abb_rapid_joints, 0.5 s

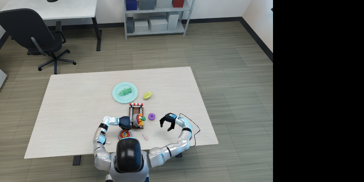R joints -55 -83 75 44 35 -67 28, 228 -258 150, -64 52 -57, 64 77 -1, 41, tips -56 57 113, -53 105 120, -62 49 36. L joints -59 25 -32 40 66 -69 4, 273 32 81, 1 0 -100, -27 -96 0, 10, tips 0 73 121, 0 91 127, 42 42 54. Camera -154 -32 1215, 56 -3 -83, -7 -100 -1
T_ROB_R: MoveAbsJ [-54.6,-83.4,74.8,44.5,34.6,-67.1,28.0], vmax, fine, tool0;
T_ROB_R: g_MoveTo 40.6;
T_ROB_R: Set_thumb [-55.9,57.0,112.9];
T_ROB_R: Set_index [-53.0,105.1,120.3];
T_ROB_R: Set_middle [-62.0,48.8,35.9];
T_ROB_L: MoveAbsJ [-58.6,24.9,-32.3,39.5,66.3,-68.6,4.3], vmax, fine, tool0;
T_ROB_L: g_MoveTo 9.6;
T_ROB_L: Set_thumb [0.0,73.4,121.2];
T_ROB_L: Set_index [-0.5,90.6,127.2];
T_ROB_L: Set_middle [41.8,41.8,54.1];

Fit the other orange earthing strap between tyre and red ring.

T_ROB_R: g_MoveTo 46.1;
T_ROB_R: Set_thumb [-55.8,57.8,112.9];
T_ROB_R: Set_index [-52.8,104.4,120.2];
T_ROB_L: MoveAbsJ [-58.6,25.5,-32.0,39.3,65.2,-68.4,2.5], vmax, fine, tool0;
T_ROB_L: g_MoveTo 0.0;
T_ROB_L: Set_thumb [0.0,73.5,121.2];
T_ROB_L: Set_index [-0.4,90.9,127.3];
